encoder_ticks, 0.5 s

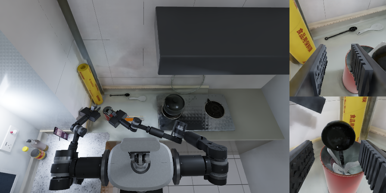R joints -55 105 21 -70 -17 29 45, 484 264 180, 62 74 -25, 76 -64 0, 47. L joints 80 77 -75 -116 -21 59 3, 519 366 211, 80 -39 -46, -43 -90 1, 26. Camera -130 -2 1444, 52 -3 -85, -2 -100 2
1419,3247,2288,1251,1856,2379,2566,47,2960,2926,1196,728,1811,2716,2080,26

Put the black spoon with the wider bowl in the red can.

1418,3208,2271,1166,1879,2432,2556,48,2960,2926,1196,728,1811,2716,2080,25
